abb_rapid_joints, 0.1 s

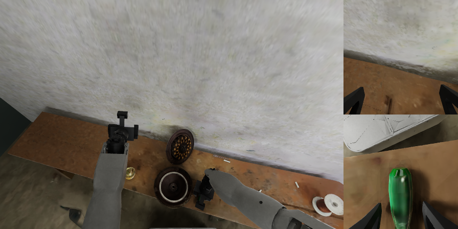R joints -15 -23 62 59 62 30 53, 325 -96 20, -25 12 -96, 40 91 1, 49. L joints -6 8 1 -96 0 39 0, 595 294 333, 78 9 -62, 1 -99 -13, 89. Torso joints -194. Base. Camera 162 59 1063, 57 0 -82, 0 -100 -1
T_ROB_R: MoveAbsJ [-15.0,-22.5,61.8,59.4,62.1,29.7,53.0], vmax, fine, tool0;
T_ROB_R: g_MoveTo 49.2;
T_ROB_L: MoveAbsJ [-5.9,7.7,1.1,-96.5,0.4,39.2,-0.3], vmax, fine, tool0;
T_ROB_L: g_MoveTo 88.9;
Set_torso [-193.7];
Set_base [0.0,0.0,0.0];

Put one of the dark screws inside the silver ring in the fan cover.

T_ROB_R: MoveAbsJ [-15.0,-22.7,61.7,60.4,61.4,29.7,54.8], vmax, fine, tool0;
T_ROB_R: g_MoveTo 49.8;
